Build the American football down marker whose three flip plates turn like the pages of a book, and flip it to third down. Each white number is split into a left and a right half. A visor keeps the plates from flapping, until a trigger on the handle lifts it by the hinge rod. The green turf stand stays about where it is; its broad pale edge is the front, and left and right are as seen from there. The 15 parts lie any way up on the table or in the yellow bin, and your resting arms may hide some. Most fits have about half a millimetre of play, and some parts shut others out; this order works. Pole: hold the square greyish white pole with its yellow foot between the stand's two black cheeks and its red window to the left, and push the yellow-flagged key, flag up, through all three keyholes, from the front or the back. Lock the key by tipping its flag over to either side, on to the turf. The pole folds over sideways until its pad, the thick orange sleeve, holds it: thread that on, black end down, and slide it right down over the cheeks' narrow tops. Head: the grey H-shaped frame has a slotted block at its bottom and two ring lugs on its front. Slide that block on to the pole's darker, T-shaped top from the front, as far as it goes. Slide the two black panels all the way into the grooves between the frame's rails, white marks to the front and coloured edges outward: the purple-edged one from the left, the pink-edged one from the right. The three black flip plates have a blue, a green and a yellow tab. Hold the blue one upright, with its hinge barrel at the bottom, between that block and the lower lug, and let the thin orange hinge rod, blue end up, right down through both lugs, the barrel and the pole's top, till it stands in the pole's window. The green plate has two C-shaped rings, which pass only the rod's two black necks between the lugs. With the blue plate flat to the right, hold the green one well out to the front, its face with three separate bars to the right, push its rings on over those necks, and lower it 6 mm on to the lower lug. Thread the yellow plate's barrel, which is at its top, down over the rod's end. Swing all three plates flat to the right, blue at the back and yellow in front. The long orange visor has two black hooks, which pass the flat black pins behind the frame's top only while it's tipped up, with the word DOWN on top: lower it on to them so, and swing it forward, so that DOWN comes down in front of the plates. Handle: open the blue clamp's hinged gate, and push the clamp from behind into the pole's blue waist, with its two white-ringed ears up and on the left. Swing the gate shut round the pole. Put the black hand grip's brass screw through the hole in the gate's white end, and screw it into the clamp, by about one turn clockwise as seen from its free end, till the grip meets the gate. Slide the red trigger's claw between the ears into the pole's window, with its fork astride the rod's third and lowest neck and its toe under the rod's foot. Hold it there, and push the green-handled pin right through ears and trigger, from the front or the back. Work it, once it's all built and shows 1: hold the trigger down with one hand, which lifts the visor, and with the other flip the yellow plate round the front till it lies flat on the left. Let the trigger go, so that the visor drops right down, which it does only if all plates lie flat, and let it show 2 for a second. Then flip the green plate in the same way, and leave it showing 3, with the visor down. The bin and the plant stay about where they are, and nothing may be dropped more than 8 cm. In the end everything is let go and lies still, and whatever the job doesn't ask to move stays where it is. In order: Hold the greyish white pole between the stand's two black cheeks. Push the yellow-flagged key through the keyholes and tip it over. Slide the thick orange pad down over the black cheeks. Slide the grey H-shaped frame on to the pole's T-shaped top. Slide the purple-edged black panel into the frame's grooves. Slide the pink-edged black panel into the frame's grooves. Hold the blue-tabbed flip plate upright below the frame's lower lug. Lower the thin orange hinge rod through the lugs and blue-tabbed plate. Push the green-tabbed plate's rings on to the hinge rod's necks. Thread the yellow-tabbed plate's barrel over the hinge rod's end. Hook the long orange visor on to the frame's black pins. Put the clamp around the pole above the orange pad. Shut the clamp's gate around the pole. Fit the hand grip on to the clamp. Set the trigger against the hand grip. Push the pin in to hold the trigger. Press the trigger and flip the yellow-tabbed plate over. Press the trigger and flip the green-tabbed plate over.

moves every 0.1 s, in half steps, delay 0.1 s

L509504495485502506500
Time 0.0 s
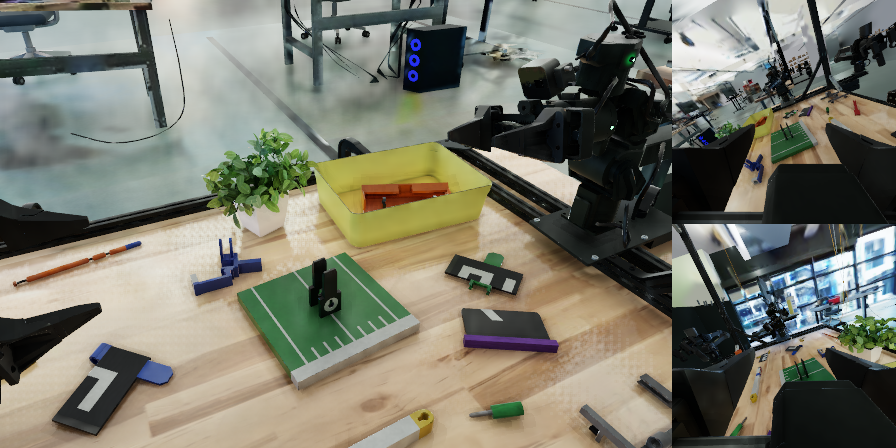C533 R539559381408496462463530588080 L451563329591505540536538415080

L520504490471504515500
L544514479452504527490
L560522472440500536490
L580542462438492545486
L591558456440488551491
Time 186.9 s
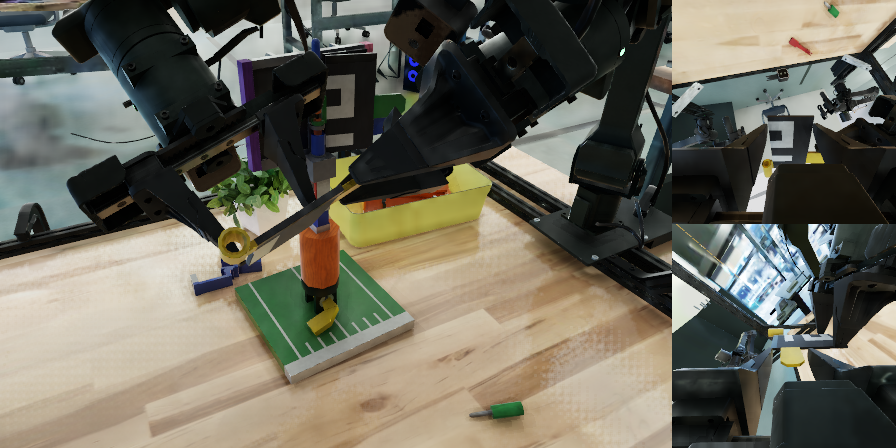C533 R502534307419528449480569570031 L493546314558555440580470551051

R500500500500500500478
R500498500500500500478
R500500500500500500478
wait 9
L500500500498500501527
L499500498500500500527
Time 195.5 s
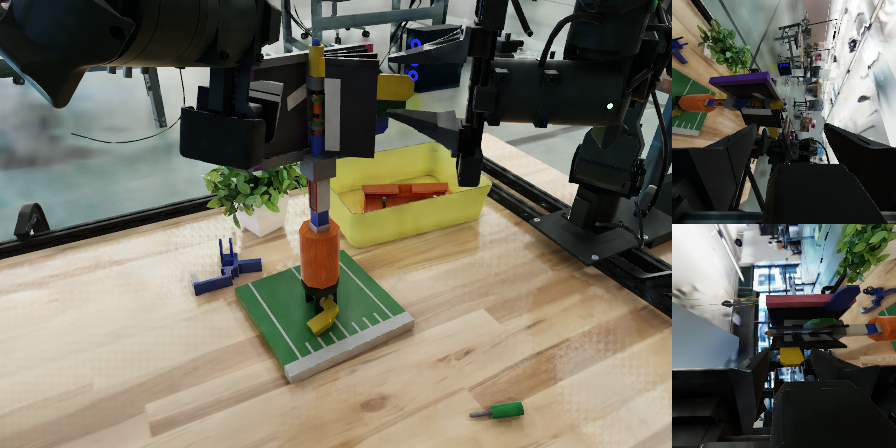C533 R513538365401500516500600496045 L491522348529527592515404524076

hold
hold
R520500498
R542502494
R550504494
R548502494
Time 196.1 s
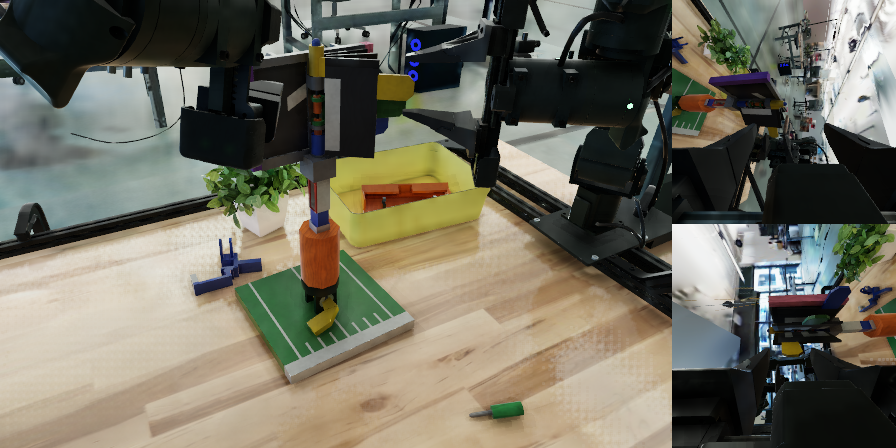C533 R520538363401500516499600495045 L491522348529527592515404524076

R527502498
R508500500
hold
hold
hold
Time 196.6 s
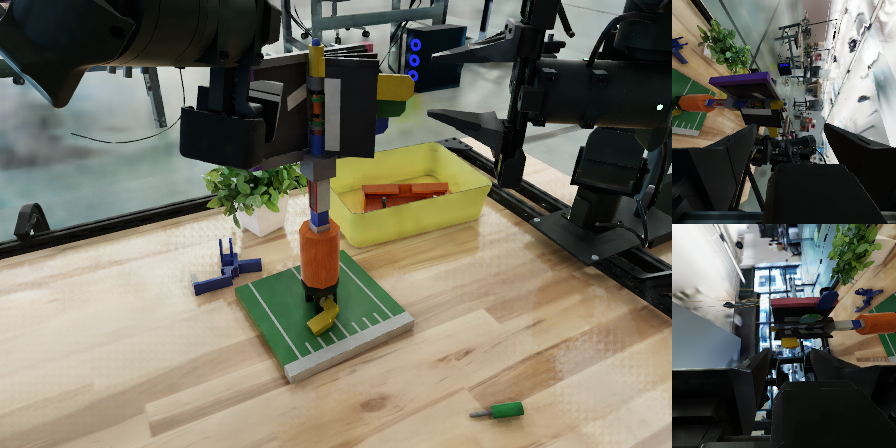C533 R523538363401500516499600495045 L491522348529527592515404524076

R504504505515496495500 L521512508505500496487
R508506512527492494500 L546524514510500493487
R509506522547484490500 L556538519512498492475
R507502531561478488500 L556542521514496492482
R511502536569474488500 L546544522514494492473
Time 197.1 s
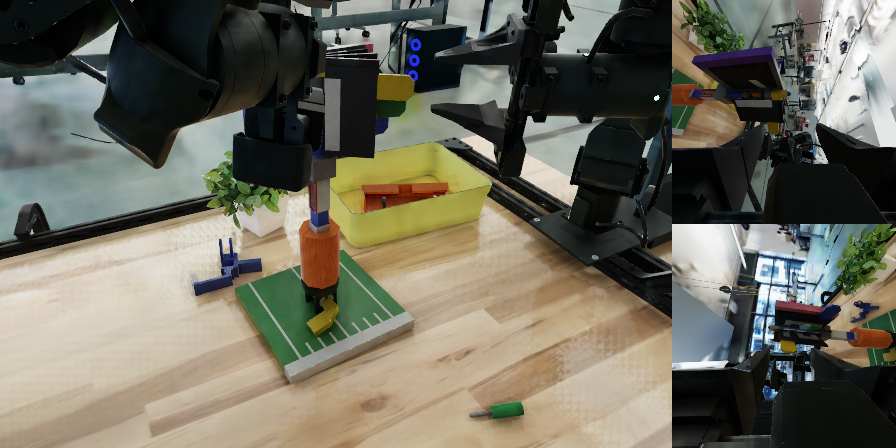C533 R524538368400503507505597524045 L501528352530518594509402516049

R515506535570472490500 L540548524514494492482
R521510536571470494500 L530550523512492492473
R527514534572468496500 L521550523512492492481
R534518532570466498500 L510548520510492493475
R541524527569466501500 L504546520510492493484
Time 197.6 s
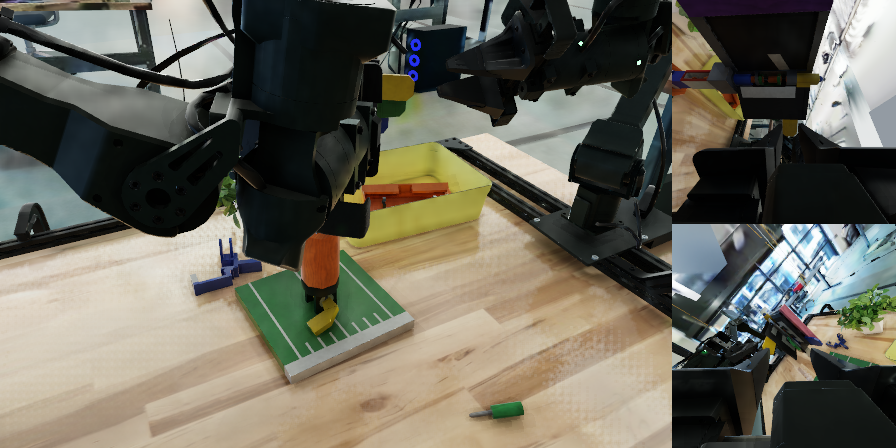C533 R530541376402512484496565576045 L507540357525505597502400504006

R550530523568464503500 L503524526507494496495
R556532519566462506500 L506508536
R560534514563460509500 L507498540
R563534509558460512500 L509500537
R552528506543468512500 L507502538
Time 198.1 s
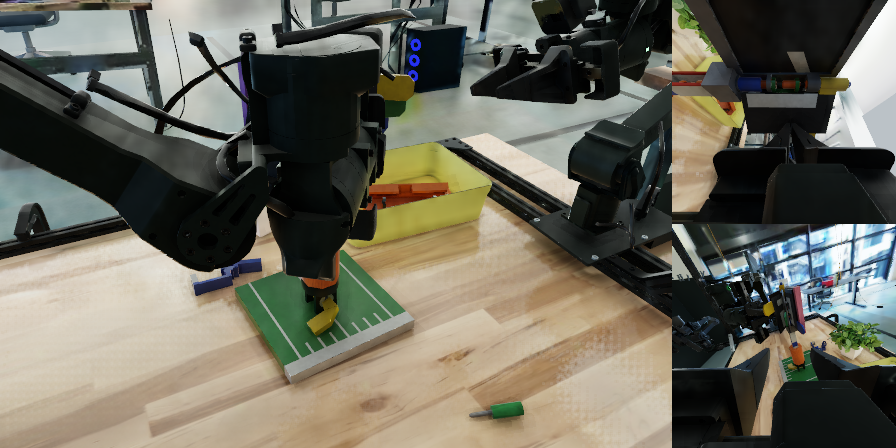C533 R543546381409519464468520592045 L508544365522501598500400501000

R538522503530478510500 L504502541
R518510499514490504500 L499498534
R506504498 L497500524
L499502511
L499500504
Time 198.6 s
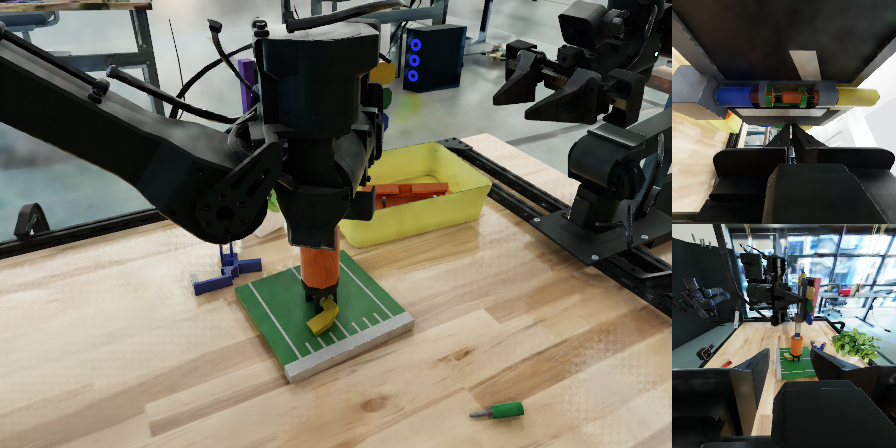C533 R549550381413522456455500589045 L508544373522502598500400502000

L508500491
L513502481
L516500477
L514500477
L509500487
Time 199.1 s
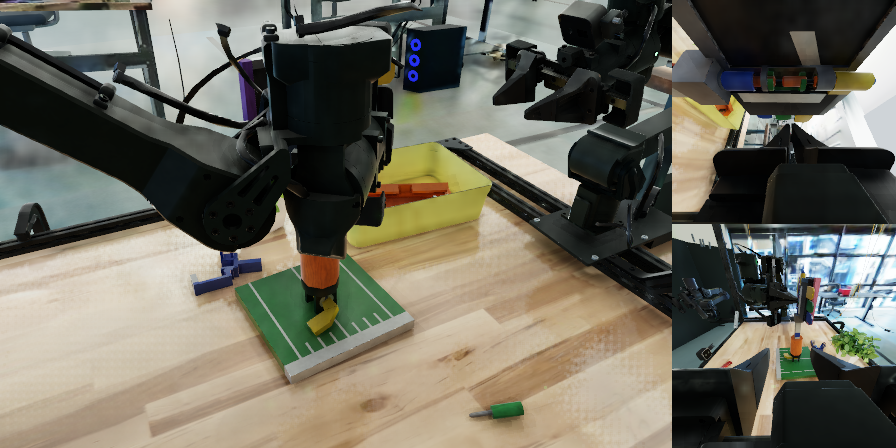C533 R549550381413522456455501589045 L511544369522502597500400502000

L503500495
hold
hold
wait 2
R487510512508506491500
R473518522518514482500
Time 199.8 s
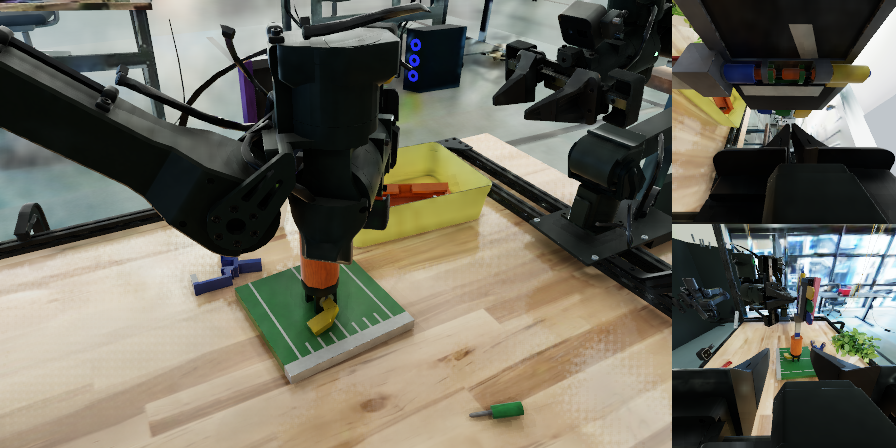C533 R548551382413524458457501590045 L511544368522502597500400502000

R452538543529524464509
R438550560536530452509
R438566579535530442512
R442572586531528437507
R453580595524528434510
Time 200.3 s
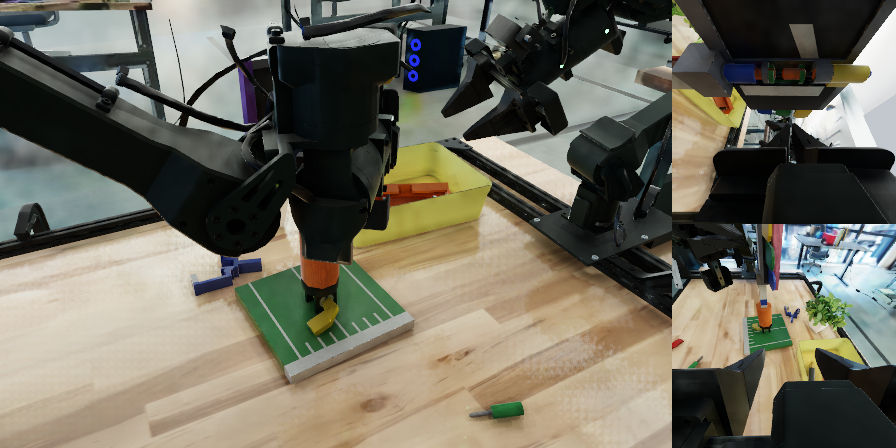C533 R535565398427567490476489596059 L511544368522502597500400502000

R462582597518526434507
R479590598508522435510
R489586597503520439507
R505590594495520439509
R512590590489518443506
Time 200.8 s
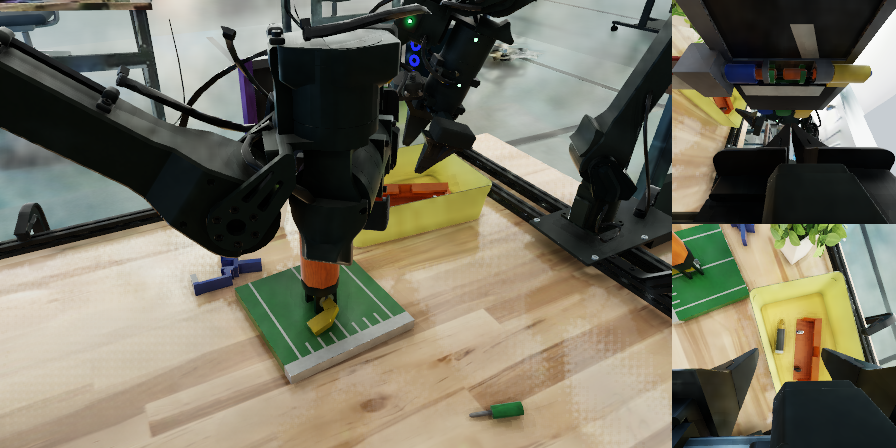C533 R530588422476597505490492599074 L511544368522502597500400502000

R518572568488514458506
R516556547489510470500
R509528522495504485500
R502510508498500494500
hold
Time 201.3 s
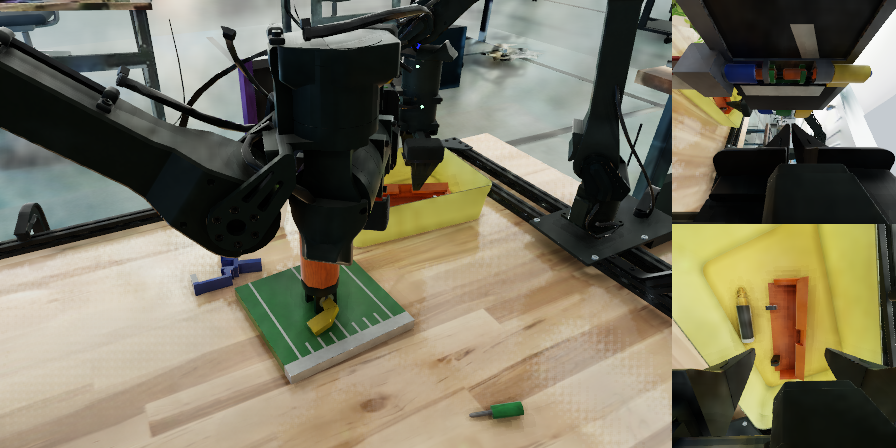C533 R533599432499600499497501600079 L511544368522502597500400502000

hold
hold
hold
R495522497
R489546497499498498500
R491556497
